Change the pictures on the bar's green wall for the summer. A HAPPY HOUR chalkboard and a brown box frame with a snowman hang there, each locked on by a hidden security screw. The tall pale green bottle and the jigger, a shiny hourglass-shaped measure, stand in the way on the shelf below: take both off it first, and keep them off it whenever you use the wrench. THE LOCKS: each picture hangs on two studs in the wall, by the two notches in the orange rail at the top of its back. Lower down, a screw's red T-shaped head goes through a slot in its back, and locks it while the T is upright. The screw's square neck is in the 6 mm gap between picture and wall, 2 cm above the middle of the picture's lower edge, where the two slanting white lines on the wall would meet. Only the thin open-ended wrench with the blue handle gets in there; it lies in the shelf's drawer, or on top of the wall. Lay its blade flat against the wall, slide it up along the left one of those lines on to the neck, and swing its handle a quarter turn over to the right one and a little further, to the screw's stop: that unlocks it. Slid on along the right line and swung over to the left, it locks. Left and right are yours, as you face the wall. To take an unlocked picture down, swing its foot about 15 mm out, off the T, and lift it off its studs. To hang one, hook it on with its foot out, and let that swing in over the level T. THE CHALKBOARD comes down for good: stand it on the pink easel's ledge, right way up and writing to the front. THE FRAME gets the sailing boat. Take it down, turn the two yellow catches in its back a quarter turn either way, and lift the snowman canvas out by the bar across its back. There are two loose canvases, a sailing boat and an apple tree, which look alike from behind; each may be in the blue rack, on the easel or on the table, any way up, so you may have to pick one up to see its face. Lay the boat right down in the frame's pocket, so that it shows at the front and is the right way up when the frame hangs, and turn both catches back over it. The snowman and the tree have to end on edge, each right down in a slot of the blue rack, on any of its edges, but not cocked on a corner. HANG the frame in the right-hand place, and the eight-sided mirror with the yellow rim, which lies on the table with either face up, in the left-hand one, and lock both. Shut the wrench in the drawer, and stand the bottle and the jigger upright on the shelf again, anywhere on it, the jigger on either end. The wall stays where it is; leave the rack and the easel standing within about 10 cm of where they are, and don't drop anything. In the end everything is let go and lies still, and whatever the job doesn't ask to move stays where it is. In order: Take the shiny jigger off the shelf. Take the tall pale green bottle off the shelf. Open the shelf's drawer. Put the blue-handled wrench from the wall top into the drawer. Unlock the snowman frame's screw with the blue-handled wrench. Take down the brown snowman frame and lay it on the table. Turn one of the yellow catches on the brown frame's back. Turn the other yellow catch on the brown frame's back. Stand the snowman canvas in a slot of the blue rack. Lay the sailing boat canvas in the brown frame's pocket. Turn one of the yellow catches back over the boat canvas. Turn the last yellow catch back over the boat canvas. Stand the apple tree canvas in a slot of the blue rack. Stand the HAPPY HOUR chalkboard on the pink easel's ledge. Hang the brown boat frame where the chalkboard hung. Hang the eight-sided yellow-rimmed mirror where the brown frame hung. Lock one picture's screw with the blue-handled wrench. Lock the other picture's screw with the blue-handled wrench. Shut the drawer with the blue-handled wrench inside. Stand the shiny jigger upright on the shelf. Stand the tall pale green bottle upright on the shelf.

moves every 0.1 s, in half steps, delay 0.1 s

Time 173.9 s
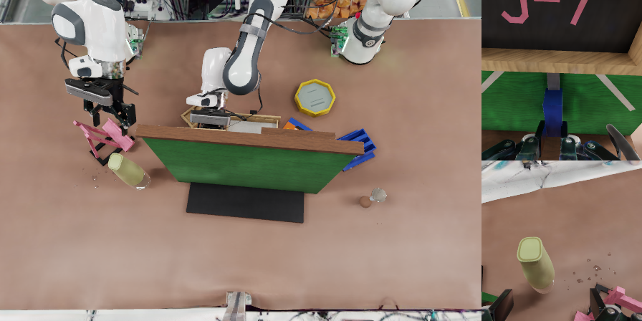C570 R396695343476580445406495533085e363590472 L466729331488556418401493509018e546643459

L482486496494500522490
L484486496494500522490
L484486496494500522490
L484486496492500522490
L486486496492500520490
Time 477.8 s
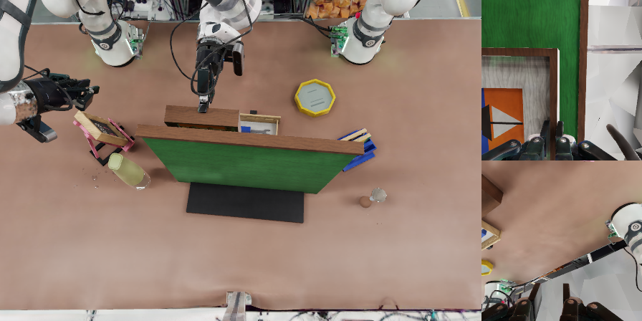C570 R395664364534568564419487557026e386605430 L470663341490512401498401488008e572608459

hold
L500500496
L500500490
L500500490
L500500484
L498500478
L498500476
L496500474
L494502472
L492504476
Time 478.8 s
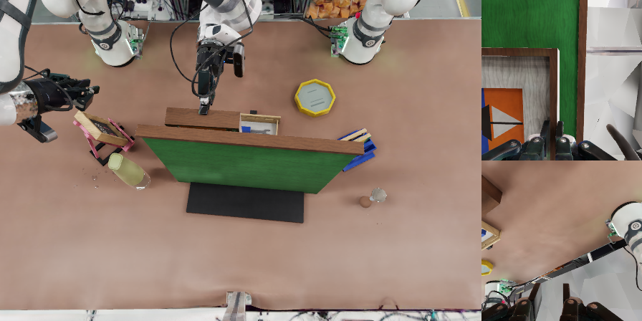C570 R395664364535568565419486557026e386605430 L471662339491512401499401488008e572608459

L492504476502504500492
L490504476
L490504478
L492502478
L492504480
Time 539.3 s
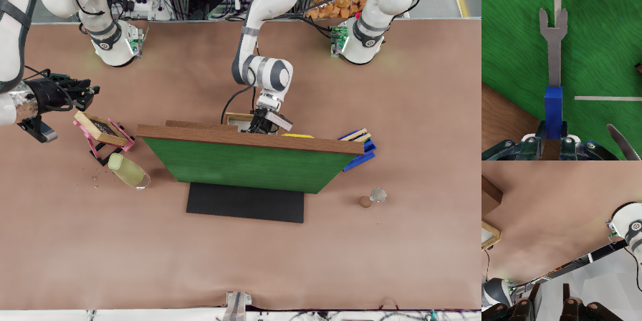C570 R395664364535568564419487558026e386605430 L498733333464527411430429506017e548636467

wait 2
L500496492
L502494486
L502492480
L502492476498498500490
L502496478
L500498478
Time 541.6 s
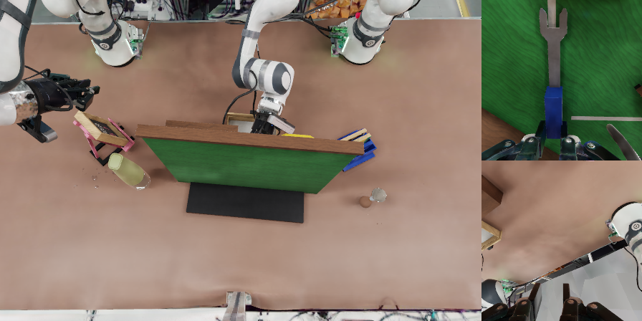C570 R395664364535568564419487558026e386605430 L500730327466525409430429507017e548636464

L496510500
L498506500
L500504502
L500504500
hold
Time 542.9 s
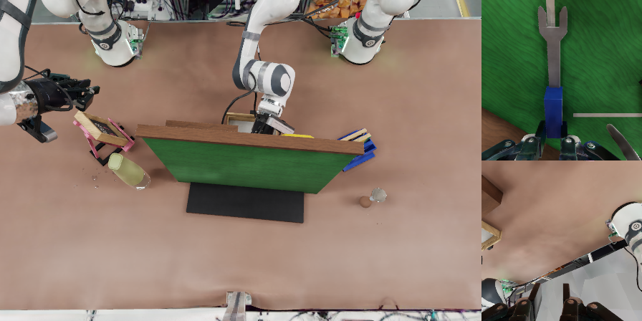C570 R395664364535568564419487558026e386605430 L499731326464527411429430508017e548636463

L520480500
L522478500
L524476500
L526474500
L528472502
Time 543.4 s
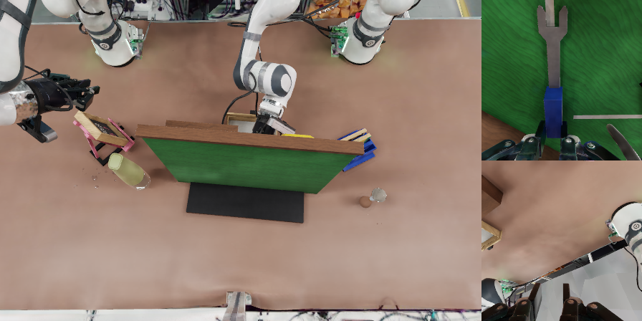C570 R395664364535568564419487558026e386605430 L500731326463527411429430508017e548636462

L530472504e522460498
L530470504502496504490
L530468504502496504490
L530466504500496504490
L530466504500496504490
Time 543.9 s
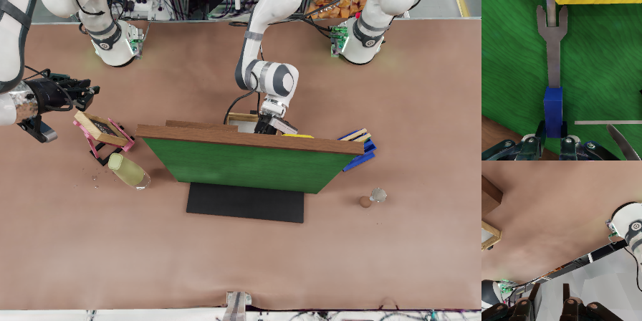C570 R395664364535568564419487558026e386605430 L502729325463528411429430508017e549634462

L532466506500496504490
L532466506498496504490
L528468506498496504490
L524470506
L522472506
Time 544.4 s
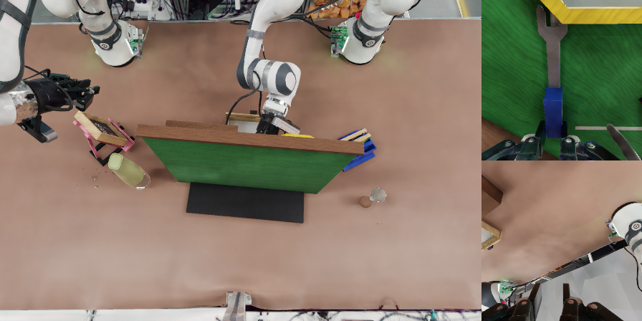C570 R395664364535568564419487558026e386605430 L503728325464528411429430507017e550633462

L520472506
L520472506
L518474506
L512480508
L504490508
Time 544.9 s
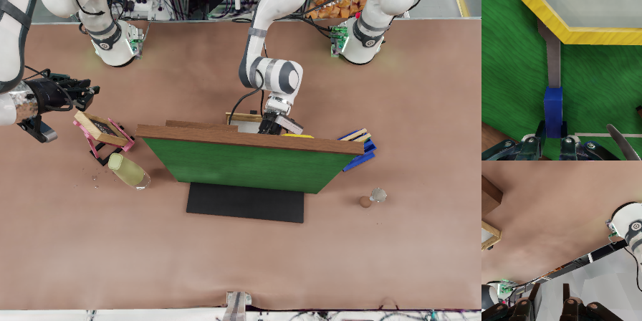C570 R395664364535568564419487558026e386605430 L506725325465527410430429506017e551631462

L496498508
L492504508
L492506504
L494506502
L496506498
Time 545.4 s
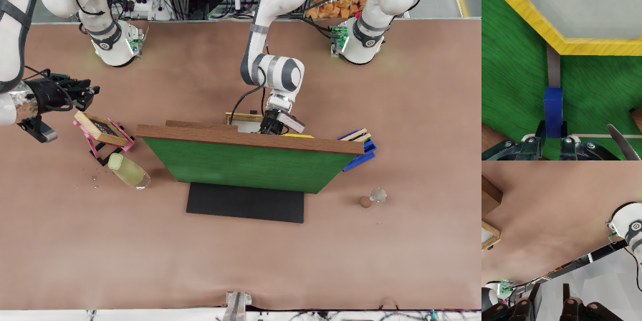C570 R395664364535568564419487558026e386605430 L506724326465526410430429506017e553628463

L498506498
L498506496
L498506496
L498506496
L498506496
L498506496
L498504496
L500504496
L500504494
L500502494
L498502494
L498500496
L498500496
L498500496
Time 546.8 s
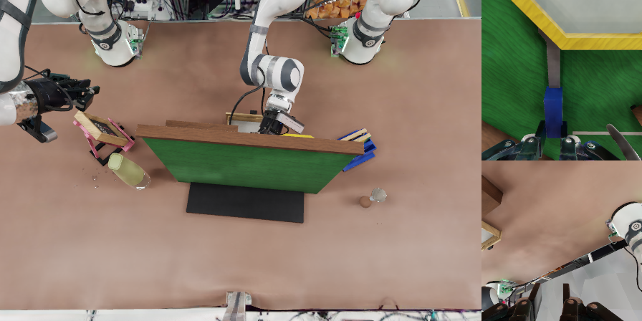C570 R395664364535568564419487558026e386605430 L506725326465526410430429507017e552629463

hold
hold
hold
hold
hold
L502500500506504500490
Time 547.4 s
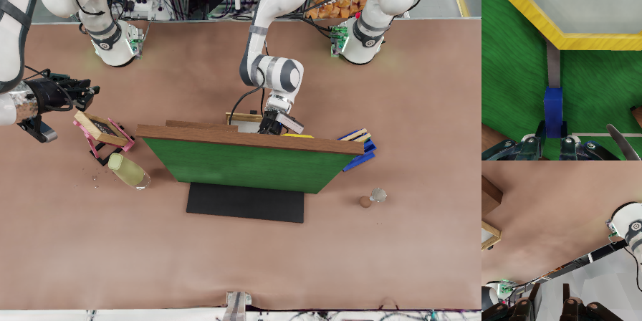C570 R395664364535568564419487558026e386605430 L506724326465526410430429507017e552629463

L502500498510510500490
L502500498510510498490
L502496500508506500490
L500492506506504500490
L500500500500500500490
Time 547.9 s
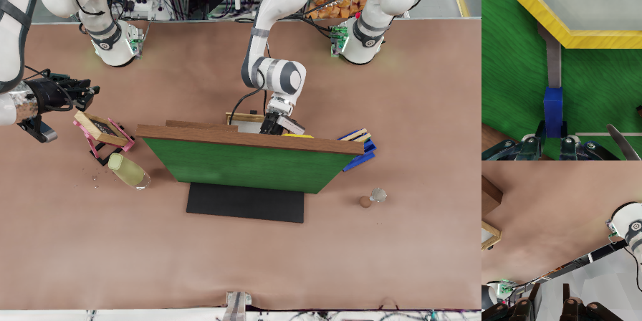C570 R395664364535568564419487558026e386605430 L506726325463528412429429508017e552630461

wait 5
L500494502500502500490
L500490504502504500490
L500486506
L500482508504506502490
L500482508504506502490e526464484
L500484506504506502490e526464484
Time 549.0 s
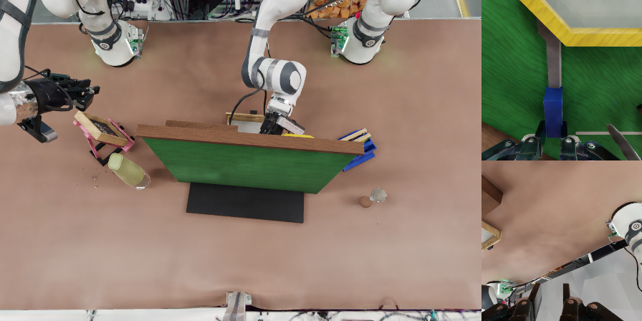C570 R395664364535568564419487558026e386605430 L506726325462528412429430508017e552629461

L502484506
L502486506
L504486506
L504488506
L504492506
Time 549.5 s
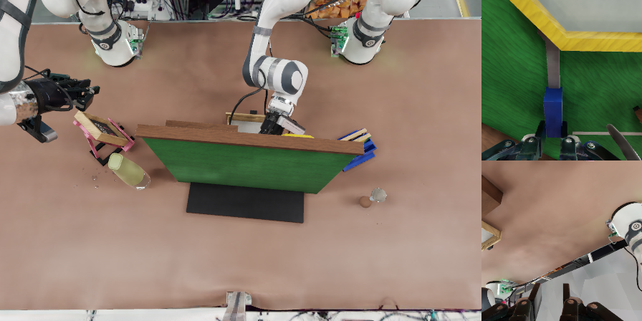C570 R395664364535568564419487558026e386605430 L505725325460529413430429508017e554626459

L504498506
L504502506
L502506506
L500508504
L498506502
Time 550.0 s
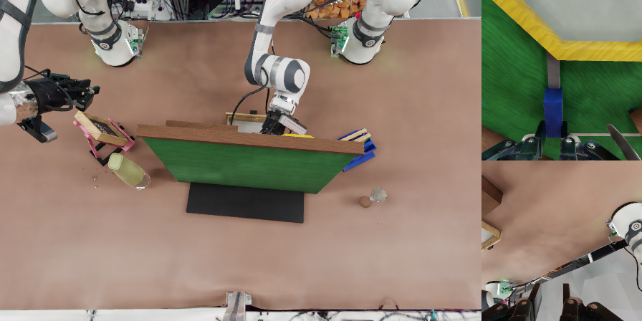C570 R395664364535568564419487558026e386605430 L506724325460529413430429508018e556624458

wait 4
L500500498
hold
hold
hold
L502498498
L502496498
L504496498e510488488
L506494498e514484486
L506494498
L506492498
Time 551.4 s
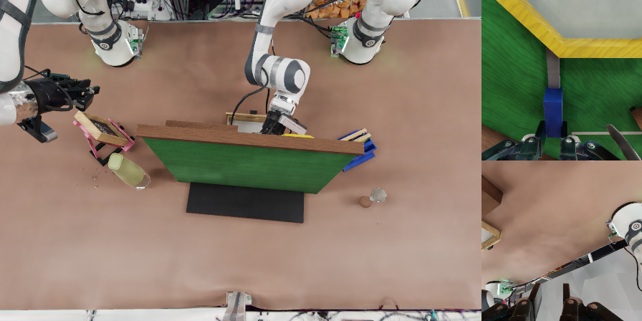C570 R395664364535568564419487558026e386605430 L506724325460529413430429509018e556624458

L504490502
L504490502504500502490
L504490504e528470480
L506490504e530466476
L508488502
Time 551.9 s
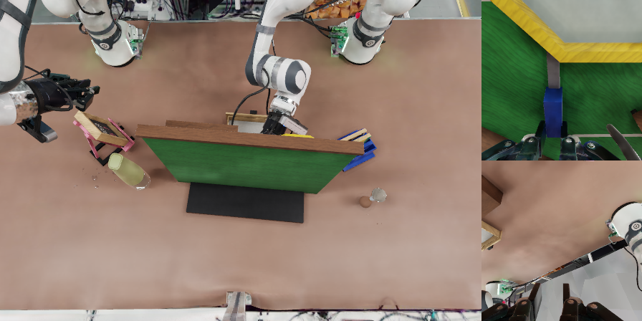C570 R395664364535568564419487558026e386605430 L507724325460530413429430509018e557623457

L508486502
L510486502
L508488502
L510488502e530472482
L510488502502502502490e532470480
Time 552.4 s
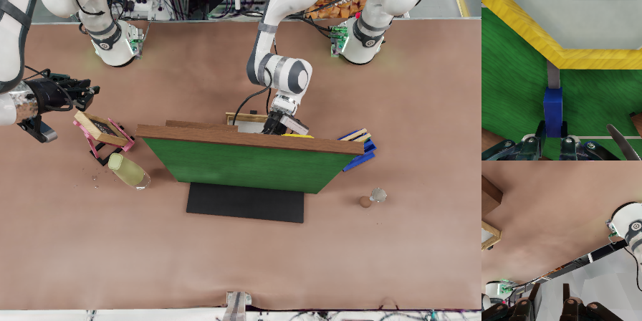C570 R395664364535568564419487558026e386605430 L508723325460530414429430508018e559621455

L512486502
L514484502
L514482502
L512482502
L512484502e532470482
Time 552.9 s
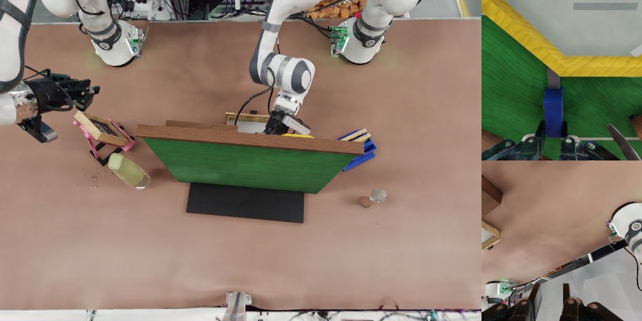C570 R395664364535568564419487558026e386605430 L509722325459531414430429508017e562618453

L512484502e534470482
L512484502
L514482502
L512484502
L510486502
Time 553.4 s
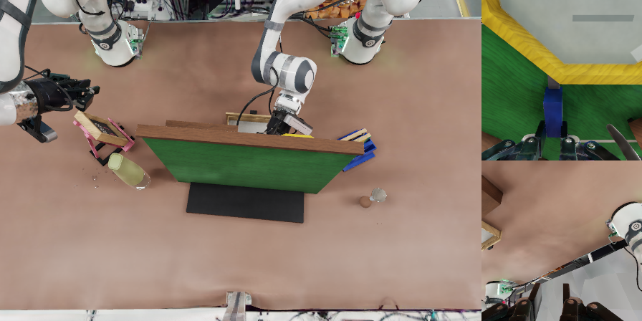C570 R395664364535568564419487558026e386605430 L510721325459531414430429508017e564616452

L510488500
L510488500
L510488500
L508488500
L508488500
L508488498
L508488498
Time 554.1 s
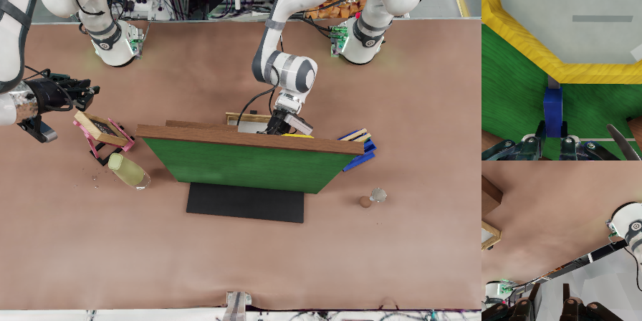C570 R395664364535568564419487558026e386605430 L510721325458531415430429508017e565616451

L500500500500500500490
L500500500
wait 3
L504496496
L508492494
L510490492
L516490490500498496490
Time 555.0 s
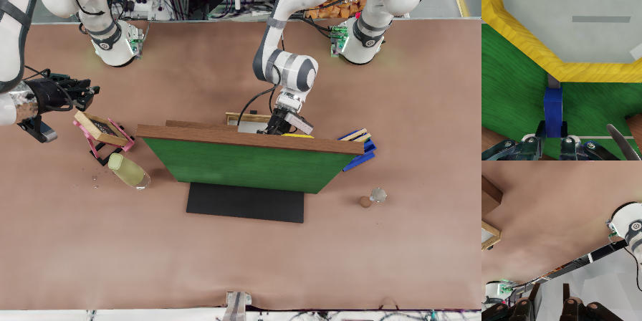C570 R395664364535568564419487558026e386605430 L510721326458532415430429508018e566614451

L520488486498498492490
L522488486498498492490e516488488
L524492486498496486490e516490488
L526492484498496484490
L528492484498496482490
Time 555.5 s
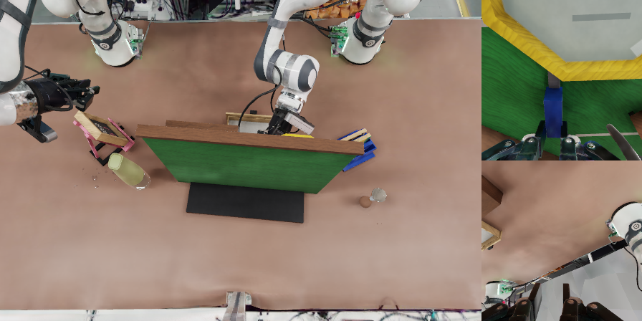C570 R395664364535568564419487558026e386605430 L512722327459534415425434510017e567614450

L528492482498494482490
L528492480496494480490
L526492478496492480490
L526492478496492480490e498502498
L526490476494492480490e494504500
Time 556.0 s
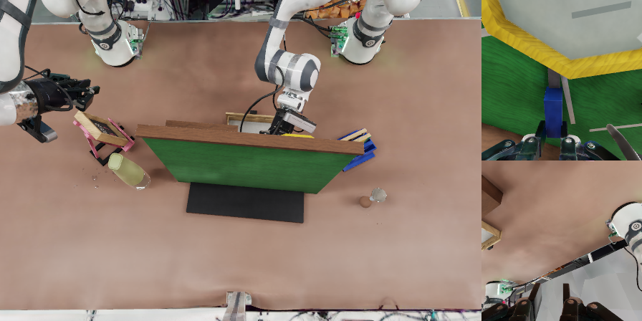C570 R395664364535568564419487558026e386605430 L515724327462538416418444511017e567613450

L524490474494492482490
L524488474496492482490
L522488474496492480490
L522488472494492480490
L524488472494492480490e478518512
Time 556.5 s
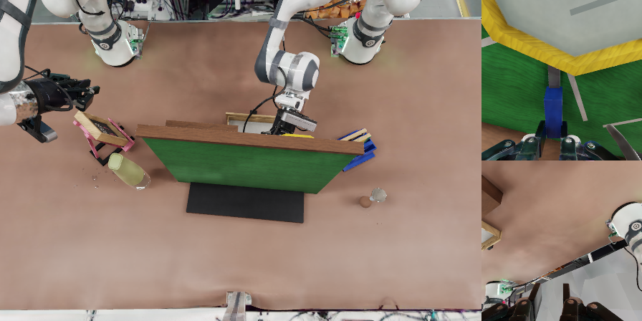C570 R395664364535568564419487558026e386605430 L518726327468542415412454511017e568613450

L524488470492494478490e470524518
L524488468490494478490
L524486468490494478490
L528488466490494476490
L528488466490494474490
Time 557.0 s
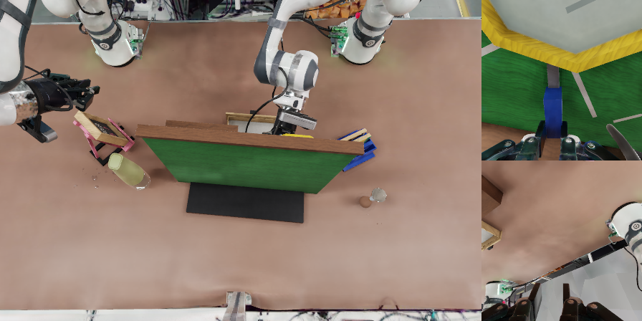C570 R395664364535568564419487558026e386605430 L520727328472545415407464511018e566614451

L532488464490494472490e436558546
L534488464490494470490e430568550
L500500500500500500490
L500500500500500500490
L492498502
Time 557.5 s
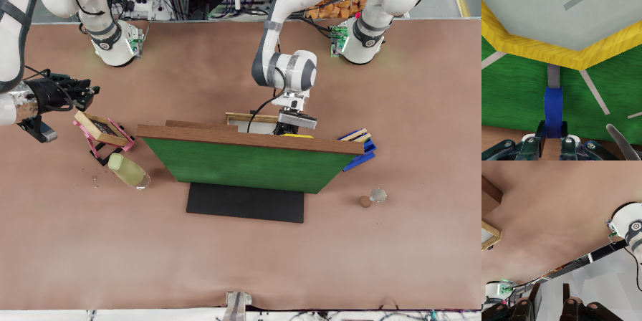C570 R395664364535568564419487558026e386605430 L524728327477547415404475512018e562618454

L494498502
L494498502
L492496496500498504490
L492492490498496504490
L494492486496496502490
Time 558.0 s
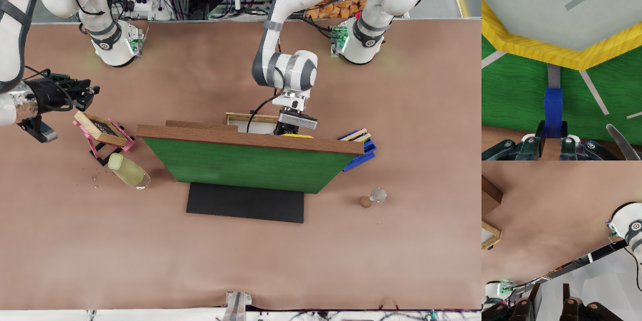C570 R395664364535568564419487558026e386605430 L524728327476547415404473512018e562618455

L496490482494494500490
L498488476492494496490
L500488474492492496490
L504488474490492490490
L510490472490494484490
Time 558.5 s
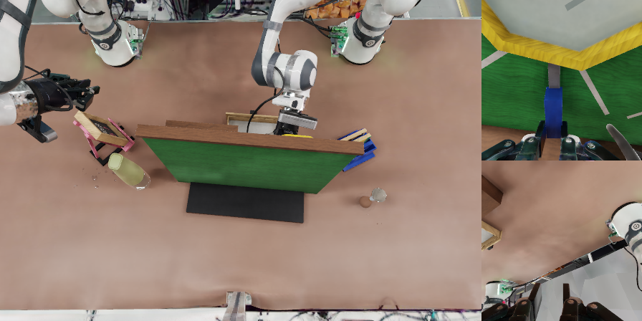C570 R395664364535568564419487558026e386605430 L524728327477547415404474512018e561618455

L514490472490494480490
L516490472490496478490e442570540
L518490472490496476490e440576542
L516490472488496478490
L516490472488496478490
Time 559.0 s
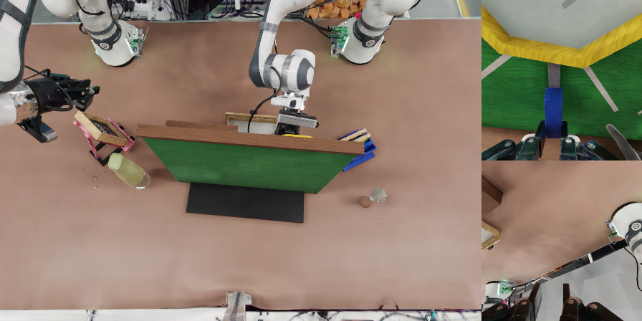C570 R395664364535568564419487558026e386605430 L527728327483549414402486511018e557623459

L514488472488496478490
L514488472490496478490
L516488472490496476490
L516488472488496476490
L516488472488498476490
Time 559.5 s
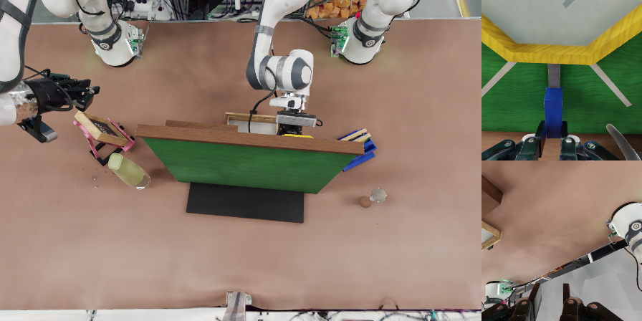C570 R395664364535568564419487558026e386605430 L530729327488549414401497512018e552629463

L516486472488498476490
L516486472488496474490e454588530
L516484474488496474490e456590530
L516484474488496474490
L516484472486498474490
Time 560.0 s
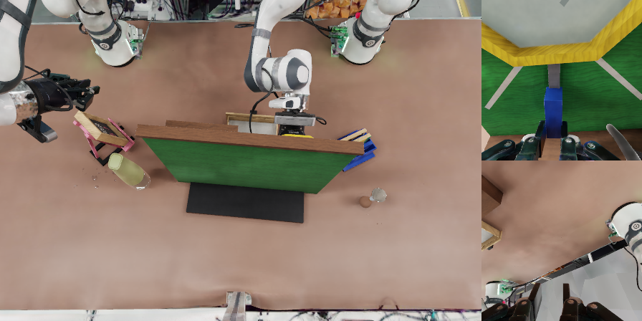C570 R395664364535568564419487558026e386605430 L534728326494550413401509512018e549634466

L518484472486498472490
L518482474488500472490
L518482476488500472490
L516480478488500472490
L516480480488498472490
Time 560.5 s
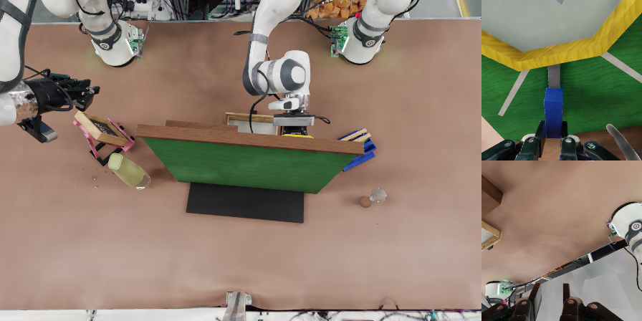C570 R395664364535568564419487558026e386605430 L538728325500548412403523512018e546641468

L516480480488498472490
L516480480488498472490
L516478480488500472490
L514478480488500472490
L514478482488500472490
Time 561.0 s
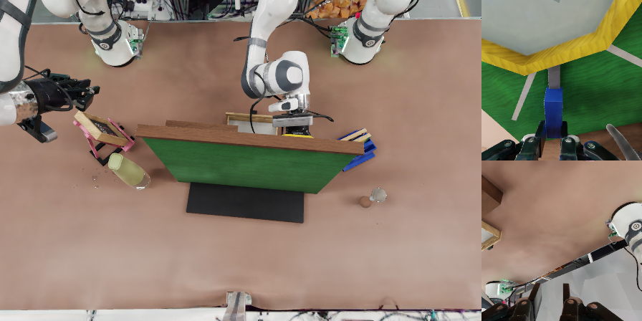C570 R395664364535568564419487558026e386605430 L542727324507547412407535512018e544647469

L514476482488500472490
L514476484488500472490
L512476484486500472490
L512476484486500472490
L512474486486498472490
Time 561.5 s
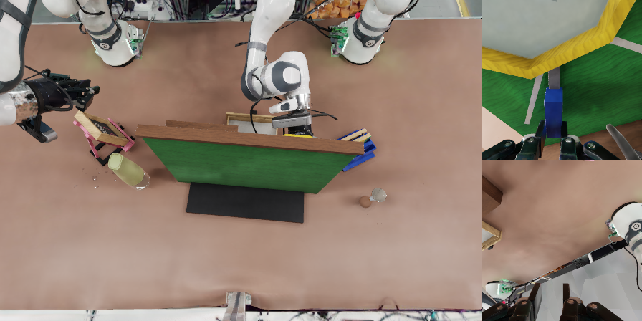C570 R395664364535568564419487558026e386605430 L545725324512545411413547512018e542652470

L512474486486498472490
L512474486488500472490
L512474486488500472490
L510472486488500472490
L510472488488500472490
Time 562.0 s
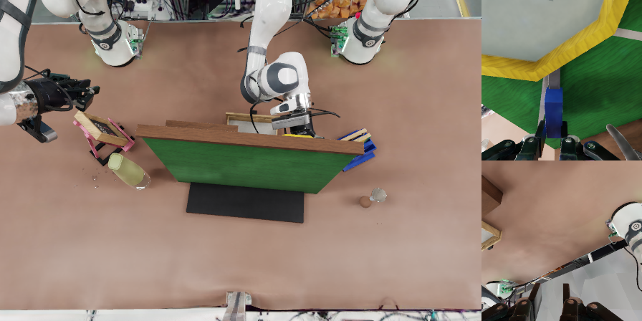C570 R395664364535568564419487558026e386605430 L549723323517541410420559512018e541658471

L510472488486500472490
L510472488486500472490
L510472490486500472490
L508472490486500470490
L508470490486500470490
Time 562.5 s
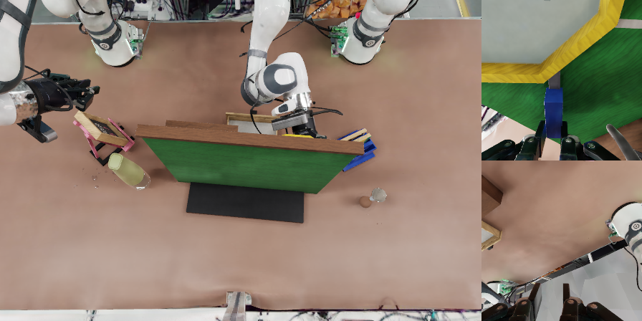C570 R395664364535568564419487558026e386605430 L551720322522537410429569511018e540662472

L508470492486500472490
L508470492486500472490
L506470492486500472490
L506468494486500472490
L506468494486500472490
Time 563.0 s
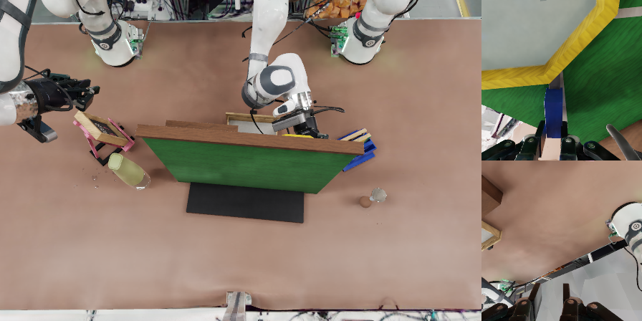C570 R395664364535568564419487558026e386605430 L554718322525533409437577511018e540666472

L506466494486500470490
L504470494486500474490
L502472494488500478490
L500474496488502480490
L500474496488502482490
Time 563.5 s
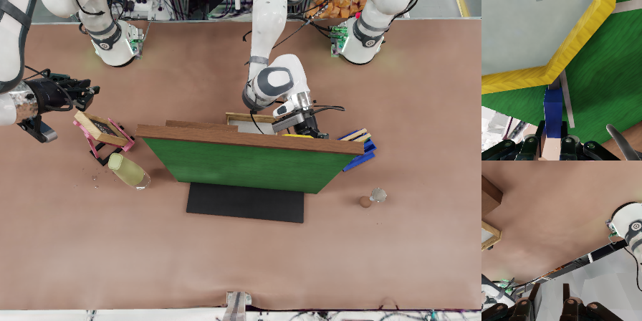C570 R395664364535568564419487558026e386605430 L555717321527530409442581510018e540670472

L498474496490502484490
L498476496490500484490
L498476496490500484490
L498478496490502486490
L500500500500500500490
L500500500500500500490
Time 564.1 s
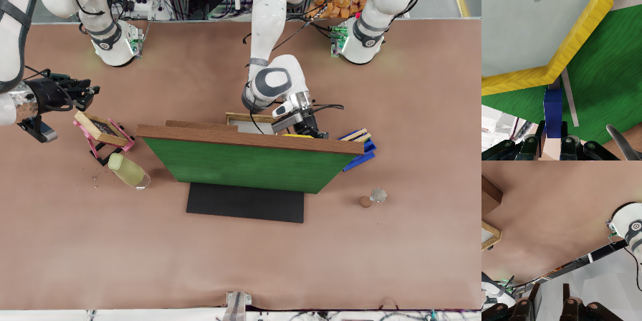C570 R395664364535568564419487558026e386605430 L555716322530528409446584508018e540672472

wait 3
L496508500502500510490
L492514498502500518490
L490518498500502526490
L486524496500502532490
L486524496502502530490
L484526496502504534490
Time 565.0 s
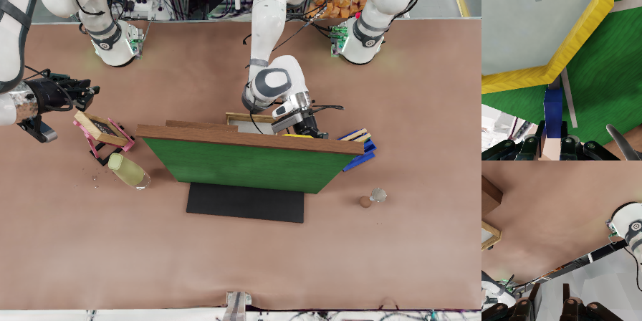C570 R395664364535568564419487558026e386605430 L555716322529528408443582507017e540673472

L482530498502504538490
L484528498502504538490
L486526502504502532490
L488522504506502528490
L490520504506500526490
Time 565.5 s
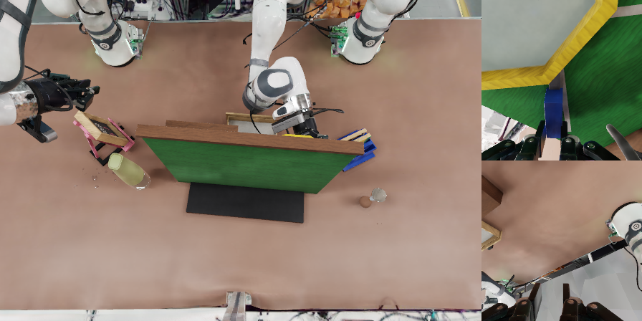C570 R395664364535568564419487558026e386605430 L554718321526528408438578506017e540673473

L490520504506500526490
L490520504506500526490
L492518506506500522490
L496514506506500516490
L498510506506498512490
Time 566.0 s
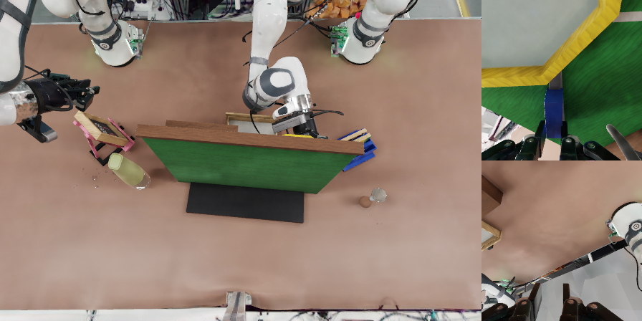C570 R395664364535568564419487558026e386605430 L553719320523530407433573508018e540671473

L502508506504498506490
L502506504
L504504502
L504504500
L506504498
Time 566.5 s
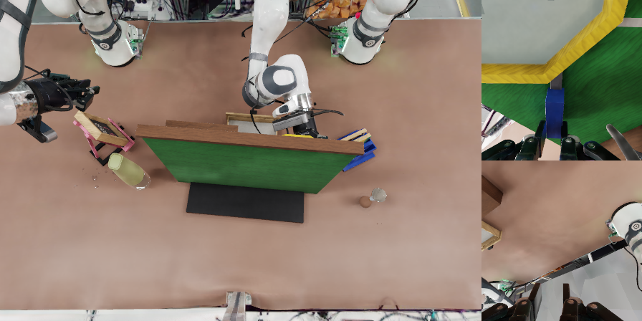C570 R395664364535568564419487558026e386605430 L552720321521533408429569509018e540666473

L506504498
L508506498
L512510498
L514512498
L518516498
L520518498
L524522500
L526524500
L530526502
L532528502
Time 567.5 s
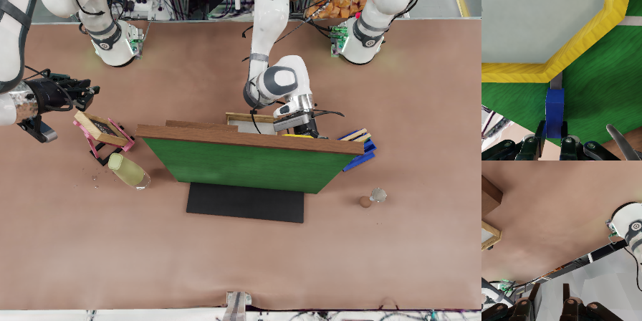C570 R395664364535568564419487558026e386605430 L552721321520533408429569509018e540666473

L534530502
L536532502
L538534502
L538536502
L528538498
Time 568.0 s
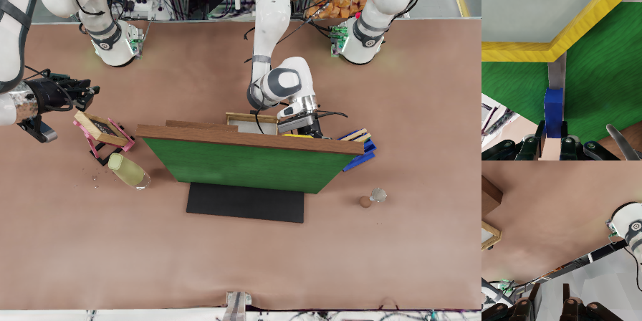C570 R395664364535568564419487558026e386605430 L558722321522533408428569508017e540667473

L514544500
L508548500
L502544502500504496490
L502542500500504494490
L502542500500504494490
